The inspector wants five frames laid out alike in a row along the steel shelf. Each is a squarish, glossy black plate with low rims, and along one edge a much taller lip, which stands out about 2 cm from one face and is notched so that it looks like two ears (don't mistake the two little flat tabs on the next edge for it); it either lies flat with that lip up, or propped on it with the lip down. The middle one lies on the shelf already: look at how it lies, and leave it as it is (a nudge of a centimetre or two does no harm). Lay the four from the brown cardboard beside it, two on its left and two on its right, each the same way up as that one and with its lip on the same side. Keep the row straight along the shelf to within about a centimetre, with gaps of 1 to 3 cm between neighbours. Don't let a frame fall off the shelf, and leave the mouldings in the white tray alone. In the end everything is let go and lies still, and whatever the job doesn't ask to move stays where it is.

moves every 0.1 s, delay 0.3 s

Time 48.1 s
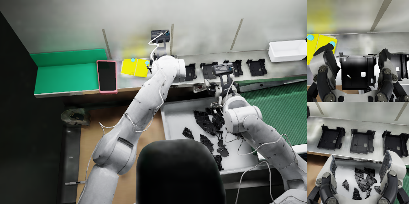C562 R553720399481540590598498521086e619729294 L502721421496570571600499507078e463704314

L501498500e496499501
L498497501
L499497501
hold
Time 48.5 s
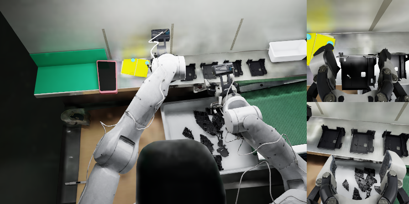C562 R553720399481540590598498521086e619729294 L503721421496572570600498507078e464701314

hold
hold
hold
hold
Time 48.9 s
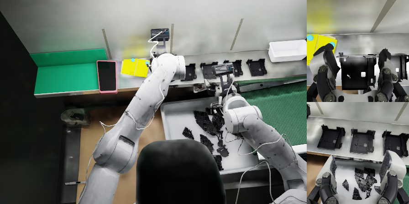C562 R553720399481540590598498521086e619729294 L502720421496571570600498508078e464700314

hold
L499502500
L499505500498500499490
L499509499497500499490
L498510499497500500490
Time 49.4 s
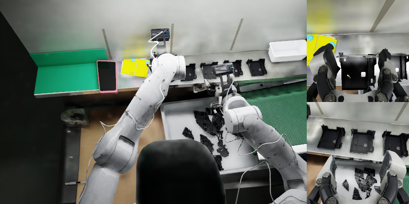C562 R553720399481540590598498521086e619729294 L502720421496571570600498508078e464700314

L500509498497500500490
L499510498496500499490
L500508498497500499490
L500507499
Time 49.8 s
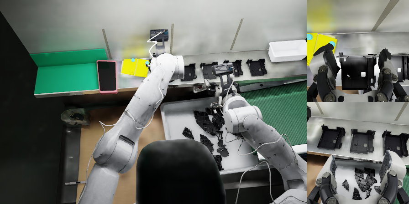C562 R553720399481540590598498521086e619729294 L501723421496573569600498508078e464700314

L501508499e497498501
L501510499e496499501
L496508502
L499507501
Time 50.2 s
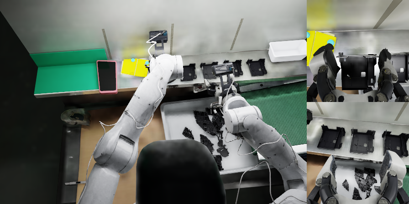C562 R553720399481540590598498521086e619729294 L502726421497575566600497508078e464700314

L500510499
L500510499
L500509500
L499507500
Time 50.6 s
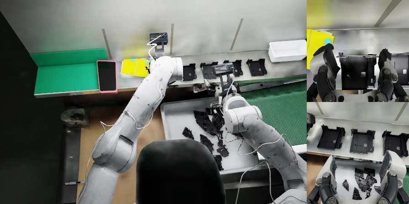C562 R553720399481540590598498521086e619729294 L501728421497575566600497508078e463701315

L500506499
L500506499
L500506500
L499506500
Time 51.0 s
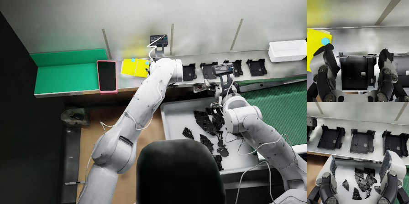C562 R553720399481540590598498521086e619729294 L501731421497575566600497508078e462703314

L499506500e497498501
L499506500e497498501
L497504501
L499505500
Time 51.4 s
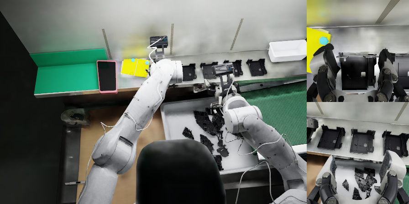C562 R553720399481540590598498521086e619729294 L502733421497575566600497508078e462704314

L499506499
L499507499
L499508499
L500500500500500500490
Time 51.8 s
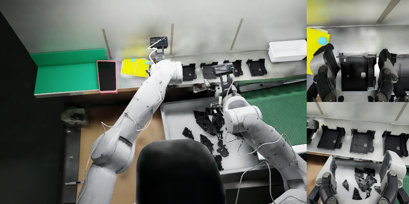C562 R553720399481540590598498521086e619729294 L501733421497574567600497508078e461703315

hold
hold
hold
L500501500500500500514
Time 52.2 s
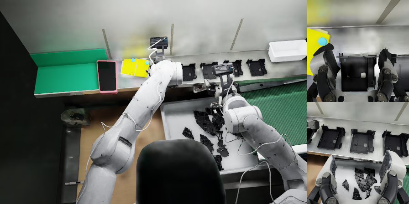C562 R553720399481540590598498521086e619729294 L501733421497574567600497508078e461704315

L500501500500500500508
L500501500500500500507
hold
hold
hold
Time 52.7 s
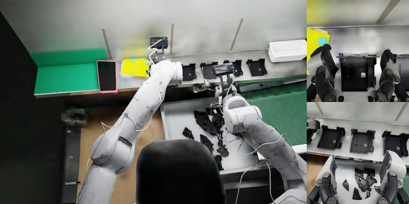C562 R553720399481540590598498521086e619729294 L502733421497574567600497508086e461704315

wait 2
L500497500
L500493500
L500485499
L500478499
L498475490502502500500
L497476482504504499500
L489483469508508499500
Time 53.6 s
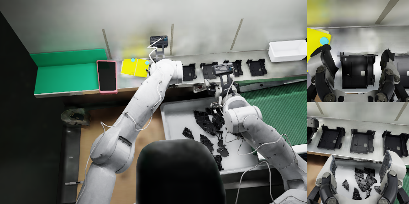C562 R553720399481540590598498521086e619729294 L501730421497574567600497508086e459703315

L482489459510511499500
L472495453511513499500e422536488
L468498452510513498500e425532479
L470499460509510499500
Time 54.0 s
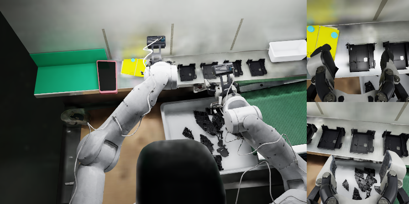C562 R553720399481540590598498521086e619729294 L498722412503569572600496501086e445708315

L476499467507508499500
L487499479504505499500
L493499490502502499500
L499499496
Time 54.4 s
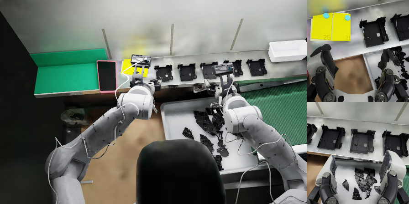C562 R553720399481540590598498521086e619729294 L487720395515559579599495485086e420720309

hold
hold
hold
hold
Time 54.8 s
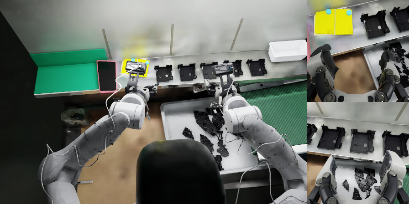C562 R553720399481540590598498521086e619729294 L484720391518557580598495481086e414723305

hold
hold
hold
hold
